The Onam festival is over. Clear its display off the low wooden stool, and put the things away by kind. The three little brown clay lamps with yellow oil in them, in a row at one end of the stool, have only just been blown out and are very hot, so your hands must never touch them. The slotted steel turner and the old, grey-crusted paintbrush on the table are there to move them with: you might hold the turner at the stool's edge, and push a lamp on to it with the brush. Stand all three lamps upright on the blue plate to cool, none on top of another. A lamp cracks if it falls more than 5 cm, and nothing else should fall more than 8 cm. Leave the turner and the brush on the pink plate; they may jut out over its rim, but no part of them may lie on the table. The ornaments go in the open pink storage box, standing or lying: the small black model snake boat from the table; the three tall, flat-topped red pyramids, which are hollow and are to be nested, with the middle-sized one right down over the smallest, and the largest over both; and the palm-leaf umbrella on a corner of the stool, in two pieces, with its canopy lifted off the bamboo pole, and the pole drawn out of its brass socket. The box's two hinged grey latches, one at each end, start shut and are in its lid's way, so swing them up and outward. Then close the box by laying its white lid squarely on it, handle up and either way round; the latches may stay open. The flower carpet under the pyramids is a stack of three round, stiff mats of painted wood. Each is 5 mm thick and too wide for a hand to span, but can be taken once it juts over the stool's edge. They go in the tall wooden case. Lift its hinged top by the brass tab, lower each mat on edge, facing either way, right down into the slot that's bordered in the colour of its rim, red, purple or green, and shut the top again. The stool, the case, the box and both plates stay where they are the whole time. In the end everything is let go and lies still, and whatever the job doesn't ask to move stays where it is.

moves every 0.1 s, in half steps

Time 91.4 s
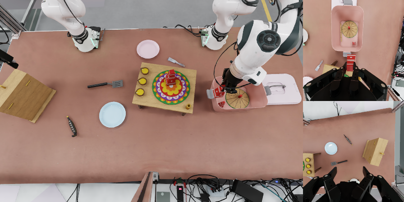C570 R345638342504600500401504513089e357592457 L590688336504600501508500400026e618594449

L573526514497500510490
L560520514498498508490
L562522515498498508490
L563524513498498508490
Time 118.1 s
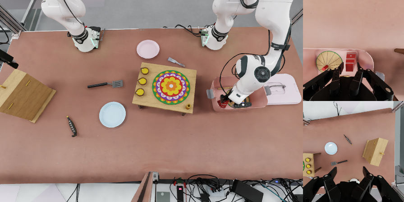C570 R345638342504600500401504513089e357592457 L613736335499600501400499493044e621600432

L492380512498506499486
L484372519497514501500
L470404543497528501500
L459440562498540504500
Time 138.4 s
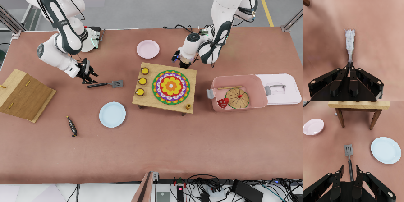C570 R399732378543590505497507400046e359592460 L549762399495599491549510587006e599601438

R519534507491486496500
R516532508491488496500
R514530509493488496500
R512528508495490497500
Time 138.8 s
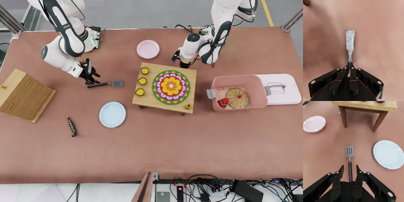C570 R402736379545589504503503400046e361592457 L549762399495599491549510587006e599601438

R510526507495490497500
R511524505495492497500
R511524505495492497500
R508520502495494497500
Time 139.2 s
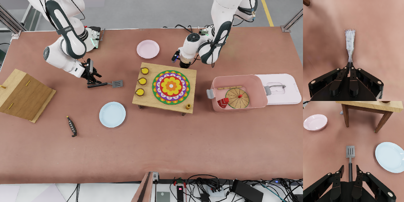C570 R404739380547588505508501400046e362593455 L549762399495599491549510587006e599601438

R506514501
R503510499
R504506497
R504506497
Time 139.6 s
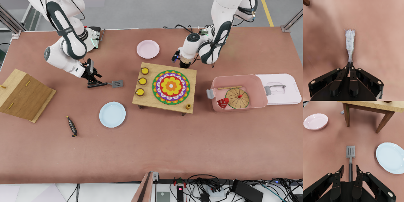C570 R404740380547588505509501400046e363593454 L549762399495599491549510587006e599601438

R504506497
R503506499
R500506500
hold
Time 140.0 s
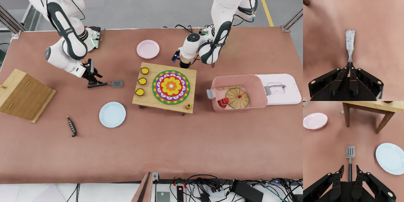C570 R404741380547588504510500400046e363593454 L549762399495599491549510587006e599601438

hold
hold
hold
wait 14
R507526504
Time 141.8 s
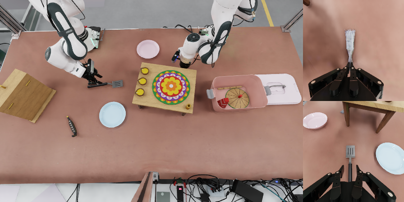C570 R404741380547588504509499400046e364593453 L549762399495599491549510587006e599601438

R513550506
R512568508
R503580508504496506500
R499578502503496508500
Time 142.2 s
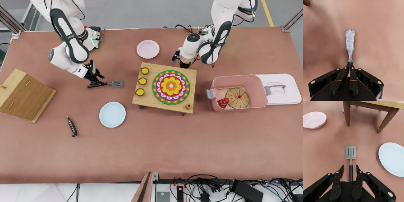C570 R406747382549587503509499400046e367595448 L549762399495599491549510587006e599601438

R500568496504498506500
R499556493
R500546496
R500536496
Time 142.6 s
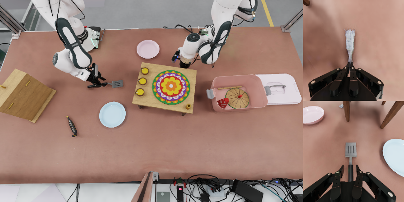C570 R406754381548588505509500400046e372598442 L549762399495599491549510587006e599601438

R499530497
R499528497
R499530497
R498530499
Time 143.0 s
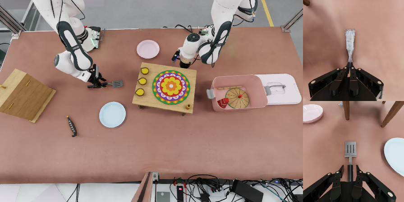C570 R406756381548588504509500400046e374599439 L549762399495599491549510587006e599601438

R496526498
R496522498
R496516498
R496514498
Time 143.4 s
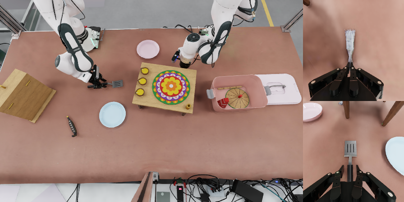C570 R406758381548588505509500400046e375600438 L549762399495599491549510587006e599601438

R498512499
R497512501
R497512501
R496508498
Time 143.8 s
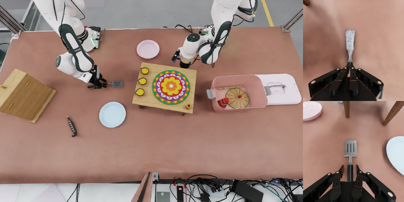C570 R406759381547588505510500400046e375600437 L549762399495599491549510587006e599601438

R496506498
hold
hold
hold
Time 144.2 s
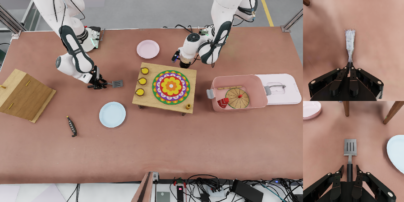C570 R406760381547588505510500400046e376601436 L549762399495599491549510587006e599601438

R502496501
R502496501
R502496501
R502496501
R502496501
R502496501
R502496501
R502496501
R501496503
R501496503
R501496503
R501496503
R501496503
R501496503500500500460
R501496503500500500460
R501496503500500500460
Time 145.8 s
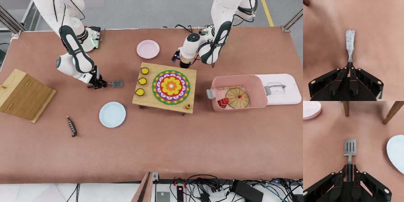C570 R406760381547588505510500400025e376601436 L549762399495599491549510587006e599601438

R501496503500500500471
R501496503500500500481
R501496503500500500480
R501496503500500500481
hold
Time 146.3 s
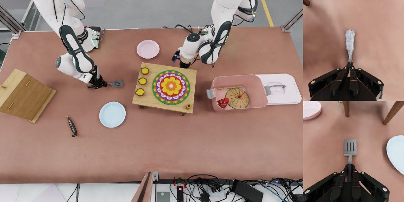C570 R406760381547588505510500401020e376601436 L549762399495599491549510587006e599601438

hold
hold
R498500504
R496500503
hold
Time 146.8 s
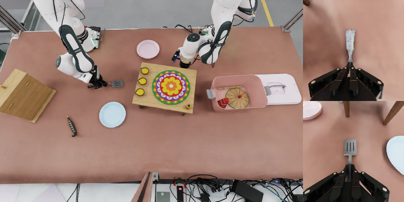C570 R406759381547588505510500401020e375601437 L549762399495599491549510587006e599601438

hold
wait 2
R498474499 L500496504
R498446499 L501490512
R497420501 L505484527
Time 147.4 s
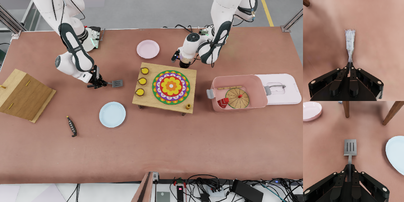C570 R406757381546589506510501400020e374599439 L549762400495599491549510587006e599601438

R499402502 L510480538
R500422504 L517474548
R500450509 L522468555
R500478513 L522450551
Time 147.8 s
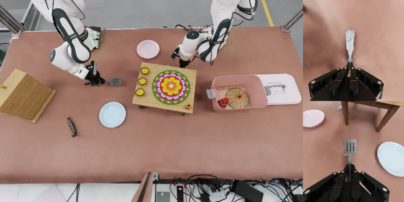C570 R406745380547588503508499400020e367595449 L549762406495600493550509586006e600599441

R497498512 L521432544
R498506508 L521418530
R499506502 L525412517
R500506500 L530418506493500501495
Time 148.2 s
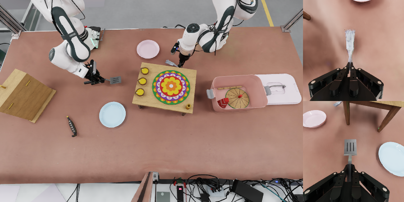C570 R406745381547588504509500400020e366594450 L548753411495600494549508587006e605595452

R501504498 L530438499493500501495
R502504496 L524450501
R503504495 L518458504
R504504493 L513462504
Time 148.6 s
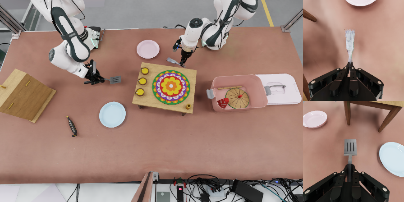C570 R406745382547588505510500400020e366594450 L550747411495600493549509587006e611593461

R502504492 L512464503
R502504492 L513466502
R501504494 L513466500
R500506496 L516466499
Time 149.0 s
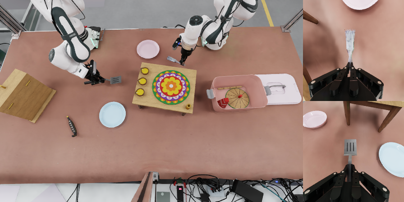C570 R406745381547588505510500400020e367594450 L550744412495600493549509587006e613592465

R499504497 L517468497
L515474496
L515480496
L515484496
